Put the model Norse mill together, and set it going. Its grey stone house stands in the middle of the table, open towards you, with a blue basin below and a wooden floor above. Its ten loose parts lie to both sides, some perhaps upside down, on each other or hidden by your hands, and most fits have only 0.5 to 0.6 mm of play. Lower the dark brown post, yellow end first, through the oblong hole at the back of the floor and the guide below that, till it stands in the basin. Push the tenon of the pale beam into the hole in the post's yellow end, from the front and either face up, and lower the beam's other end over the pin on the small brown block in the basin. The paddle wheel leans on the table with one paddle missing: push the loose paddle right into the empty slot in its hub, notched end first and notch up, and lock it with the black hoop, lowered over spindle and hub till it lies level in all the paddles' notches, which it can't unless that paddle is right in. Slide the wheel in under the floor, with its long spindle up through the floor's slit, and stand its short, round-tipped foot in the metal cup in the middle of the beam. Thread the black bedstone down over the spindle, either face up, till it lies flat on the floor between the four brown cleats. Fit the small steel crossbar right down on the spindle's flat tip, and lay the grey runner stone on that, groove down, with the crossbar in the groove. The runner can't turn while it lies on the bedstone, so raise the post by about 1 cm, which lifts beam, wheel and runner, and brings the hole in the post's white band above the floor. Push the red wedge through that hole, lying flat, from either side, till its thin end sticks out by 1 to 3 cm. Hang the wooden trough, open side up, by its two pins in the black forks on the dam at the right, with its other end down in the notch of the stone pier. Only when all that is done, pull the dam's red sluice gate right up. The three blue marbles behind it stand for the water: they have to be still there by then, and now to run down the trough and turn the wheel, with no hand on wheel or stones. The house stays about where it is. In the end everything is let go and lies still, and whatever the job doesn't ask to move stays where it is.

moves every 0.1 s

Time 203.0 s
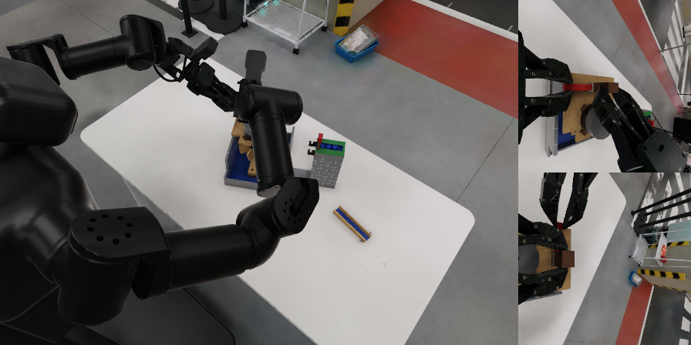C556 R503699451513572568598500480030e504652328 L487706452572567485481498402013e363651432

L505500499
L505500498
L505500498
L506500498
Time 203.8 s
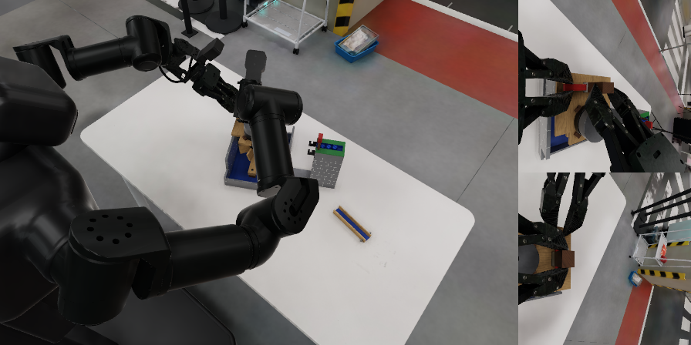C556 R503699451513572568598500480030e504652328 L491706451572567485481498402013e367652432

L505500499
L503499499
L502500500
hold
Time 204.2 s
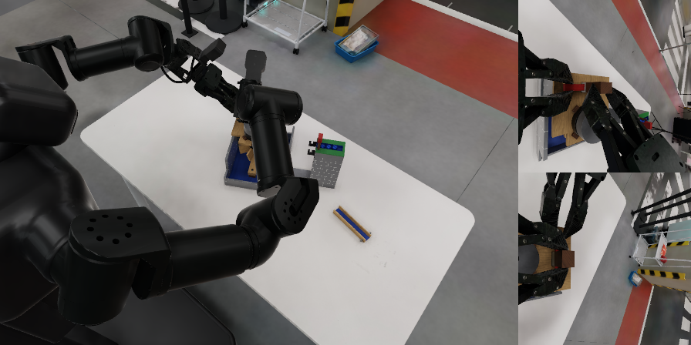C556 R503699451513572568598500480030e504652328 L492706451572567484481498402013e368652432

hold
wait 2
R500500500500500500490 L500501500
L500503500
L500503500500500501514
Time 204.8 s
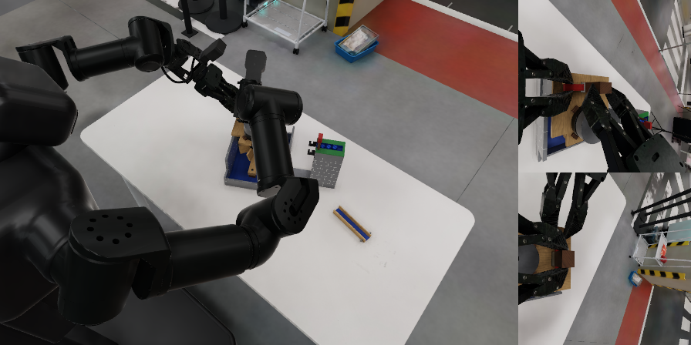C556 R503699451513572568598500480030e504652328 L492707451572567484481498402014e368652432

L499503500500500501514
L500501500500500500512
L500500500500500500505
hold
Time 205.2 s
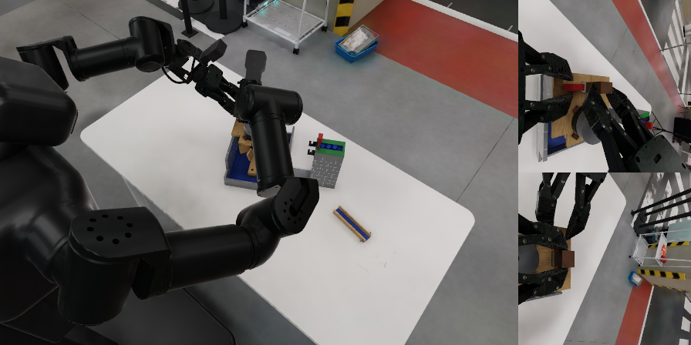C556 R503699451513572568598500480030e504652328 L492707451572568484481498402026e368652432

hold
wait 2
L493490501
L487478502
L485470506
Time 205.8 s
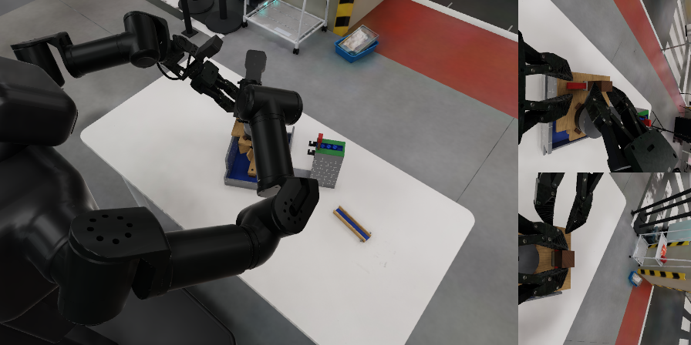C556 R503699451513572568598500480030e504652328 L489702451571568484481497402026e365650433

L485470505
L478479496501497499500
L472486488501494498500
L479496489500497499500
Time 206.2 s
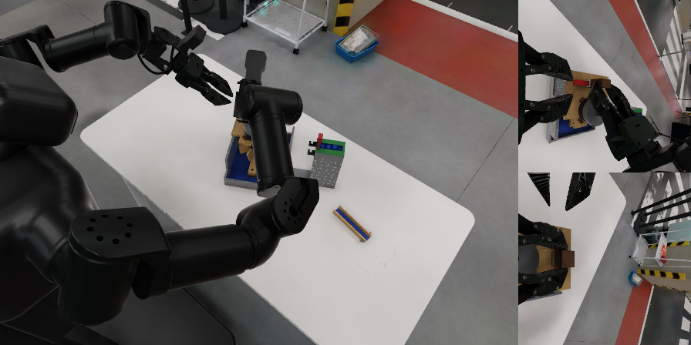C556 R503699451513572568598500480030e504652327 L480695449573567488485499401026e355648433

L479500488500497500500
R500502500e503496499 L474499484500494499500
R500502500e504496499 L472500482500494499500
R500502500500500500515 L471502482500494499500
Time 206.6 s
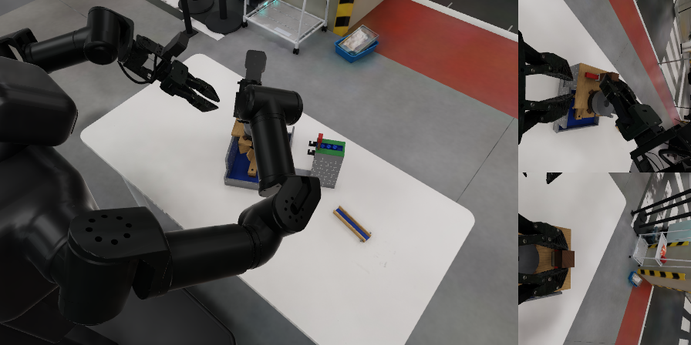C556 R503699451513571569598501480031e505651327 L470695443575566494493499400026e343649430

R500502500500500500515 L470501481500494499500
R500504498499500500512 L472501482500495499500
R500497490498500499505 L472501482500495499500e468496486
R500488484 L469501481500494499500e465491485
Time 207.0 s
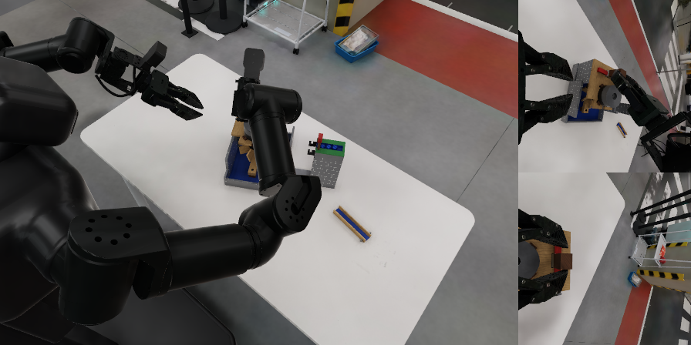C556 R501696450513571569598501481043e506650327 L459694436576564501502499400026e330647425

R501484486 L472501481500494499500
R503484480499499500500 L484502489500497501500
R503483473498498500500 L494502496
R512493467496497498500 L500499501
